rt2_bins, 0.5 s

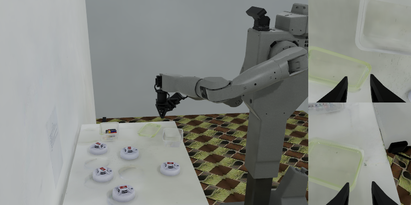R 607 -190 109, 74 -5 -67, -14 -99 -9, 29. L 625 -52 130, 0 5 -100, 3 100 5, 30. Base. Camera 862 1769 884, -10 -93 -34, -99 10 0

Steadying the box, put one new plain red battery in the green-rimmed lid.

0 128 128 128 128 128 128 170 128 128 128 128 128 128 170 147 129 128
